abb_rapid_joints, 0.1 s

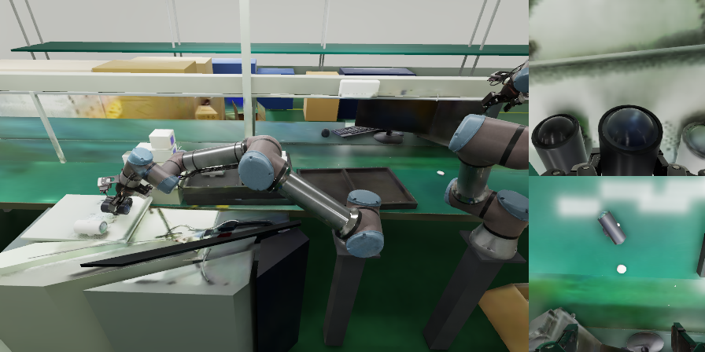R joints 45 -127 110 -95 -71 -42, 373 -331 381, 50 -3 -87, -1 100 -5, 88. L joints 169 -31 49 -141 -87 -3, 38 1249 62, 6 57 -82, -99 11 0, 49. Camera -861 599 796, 85 4 -53, 5 -100 0
T_ROB_R: MoveAbsJ [45.0,-127.2,109.9,-95.5,-71.0,-41.8], vmax, fine, tool0;
T_ROB_R: g_MoveTo 87.5;
T_ROB_L: MoveAbsJ [169.3,-31.4,48.5,-141.3,-87.4,-3.2], vmax, fine, tool0;
T_ROB_L: g_MoveTo 49.4;

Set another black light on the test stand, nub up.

T_ROB_R: g_MoveTo 87.6;
T_ROB_L: MoveAbsJ [169.4,-29.4,48.1,-142.7,-87.3,-3.4], vmax, fine, tool0;
T_ROB_L: g_MoveTo 8.6;
